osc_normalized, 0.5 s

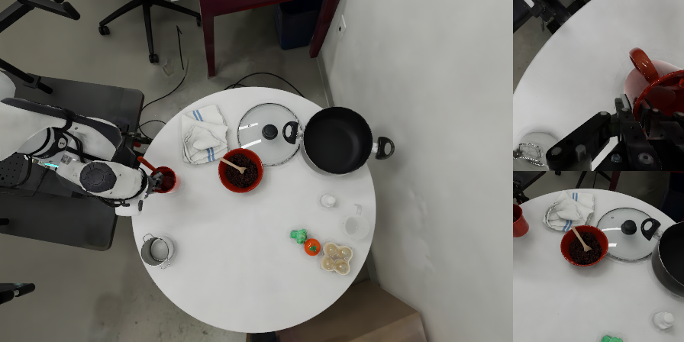R 351 -87 97, 0 1 -100, 58 81 0, 9. Camera 710 -95 1026, -3 14 -99, 98 17 -1

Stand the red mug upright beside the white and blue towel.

[0.038, -0.011, -0.211, 0.000, 0.000, 0.000, 1.00]
